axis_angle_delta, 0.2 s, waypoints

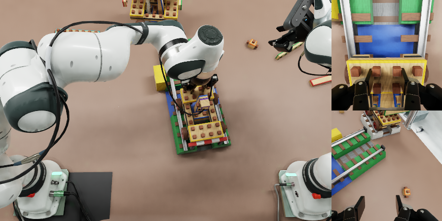R 448 -356 330, 44 34 -83, 82 -53 22, 56. L 329 -98 147, 1 -1 -100, 16 -99 1, 45. Camera -93 19 1035, 35 1 -94, 0 -100 -1

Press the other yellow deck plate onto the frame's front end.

right position: 0.0 0.0 0.0
left position: -0.4 0.4 -2.3; rotation: 0.95 0.30 0.00 5.0; gripper: 0.6
